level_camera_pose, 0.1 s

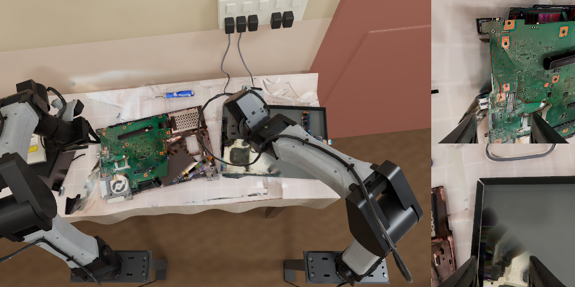R 49 789 364, -17 83 53, 98 19 1, 39. L -377 808 316, 31 95 8, 93 -32 19, 40. Camera 889, -3 93 36, 100 3 0
R512697341483583553598519501039 L406702329531595508593468519040

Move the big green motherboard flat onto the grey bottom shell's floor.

R502698339480586547598521502039 L406707328534594506592466520040
